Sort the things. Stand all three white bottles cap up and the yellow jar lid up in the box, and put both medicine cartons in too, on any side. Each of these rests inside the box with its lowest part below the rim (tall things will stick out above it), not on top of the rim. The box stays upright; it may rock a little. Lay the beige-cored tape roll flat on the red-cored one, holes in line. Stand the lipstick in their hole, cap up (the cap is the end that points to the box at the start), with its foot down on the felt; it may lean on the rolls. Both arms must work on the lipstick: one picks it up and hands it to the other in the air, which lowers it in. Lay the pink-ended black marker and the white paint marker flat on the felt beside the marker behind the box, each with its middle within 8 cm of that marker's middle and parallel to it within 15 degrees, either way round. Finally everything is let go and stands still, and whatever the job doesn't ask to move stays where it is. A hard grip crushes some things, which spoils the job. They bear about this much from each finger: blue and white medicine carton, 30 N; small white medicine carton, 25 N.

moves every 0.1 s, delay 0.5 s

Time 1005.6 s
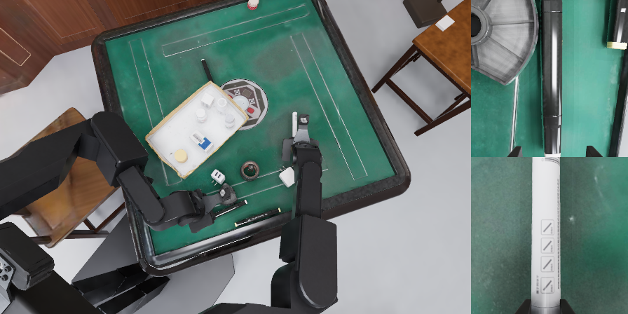C575 R549719323503586551600500495014e539643229 L482714266529596499541486410033e421667316

L506516500499500500500
L505524500
L504526502
L504524502
L504522501
L502517501
L500512501
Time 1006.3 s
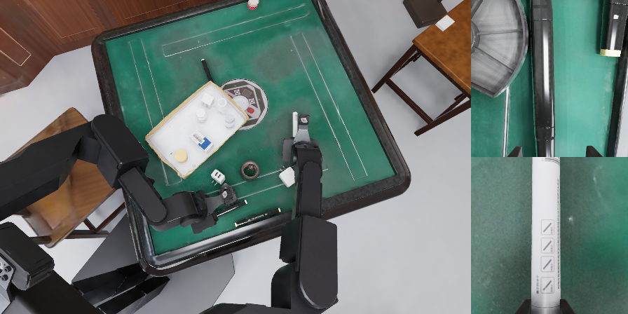C575 R549719323503586551600500494014e539643229 L484717265531595498539485409033e420669315

L500508501
L500506501
L499505500
L498504500
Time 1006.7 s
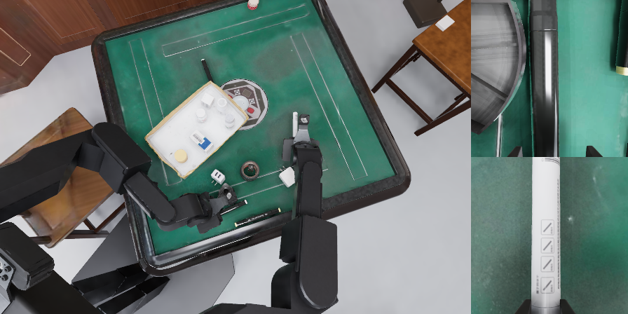C575 R549719323503586551600500494014e539643229 L487725265531595498540485409033e418674312

L499503500
L499503500
L499503500500500501495
L498502499500500501495
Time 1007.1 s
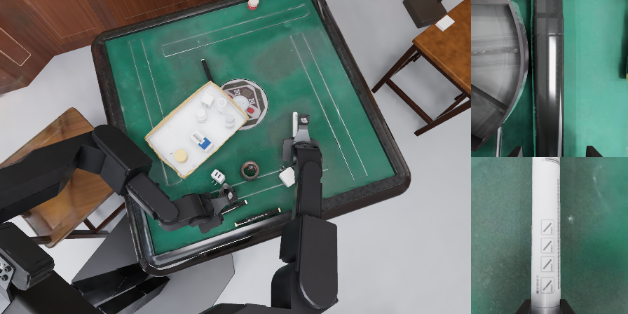C575 R549719323503586551600500494014e539643229 L487727266530595498540485410033e418675311

L499502500500500501492
L499501499500500501492
L499501500500500500492e497503498
L500500500500501500492e497503498
L499501500499500501492
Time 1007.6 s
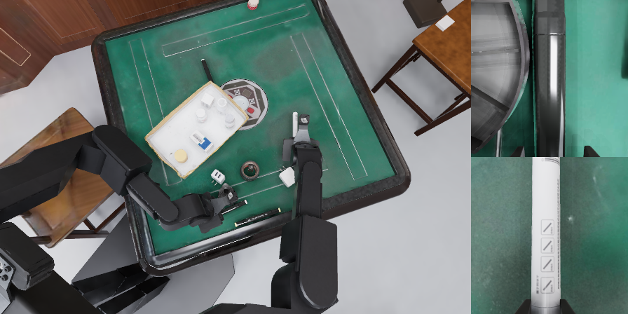C575 R549719323503586551600500494014e539643229 L487727266530595498541485410030e418675311

L500501503500499500493
L500500503501499500494
L499500501500500500495
L500500501500500500506
